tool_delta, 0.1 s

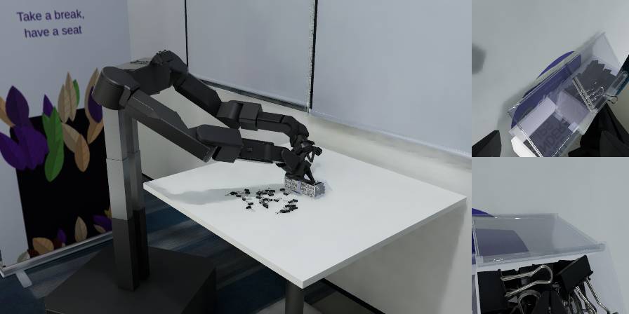R 293 750 1782, 74 66 11, 47 -38 -80, 1. L 293 744 1950, 13 56 -82, 50 -75 -44, 60. Camera 802, 0 34 94, 100 0 0

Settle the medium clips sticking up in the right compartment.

R497499500500499500501 L500500500500500500501
